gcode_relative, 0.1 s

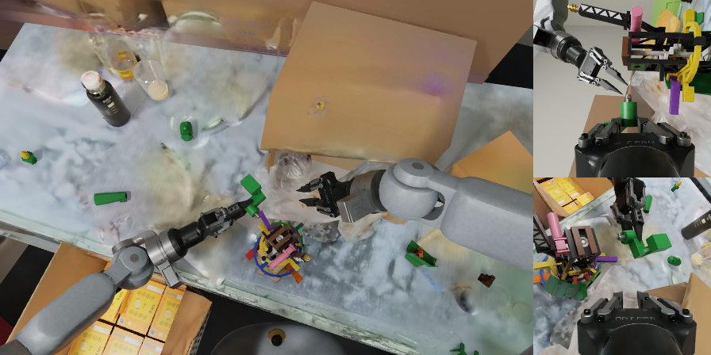R 432 -51 264, 26 54 -80, 84 28 46, 21. L 422 64 241, 42 -90 7, -3 -9 -100, 24. Camera 151 36 1158, 34 -1 -94, -4 -100 0

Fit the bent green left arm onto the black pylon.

T1 G91 G1 X0.0 Y0.0 Z0.0 A0.0 B0.0 C0.0 S21.5
T2 G91 G1 X-4.9 Y-4.8 Z-0.6 A0.7 B-0.4 C-0.2 S0.0
